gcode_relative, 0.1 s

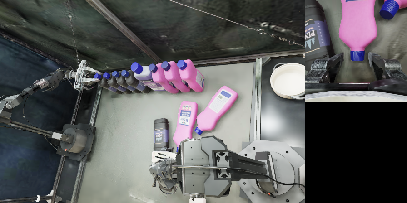R 25 -141 21, 35 13 -93, -7 -98 -16, 54. L 316 260 185, 1 -95 -32, -100 -1 1, 26. Camera 0 -500 823, 24 54 -81, 16 -84 -51

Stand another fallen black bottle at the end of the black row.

T1 G91 G1 X0.0 Y0.0 Z0.0 A0.0 B0.0 C0.0 S54.4
T2 G91 G1 X0.0 Y0.0 Z0.0 A0.0 B0.0 C0.0 S0.0
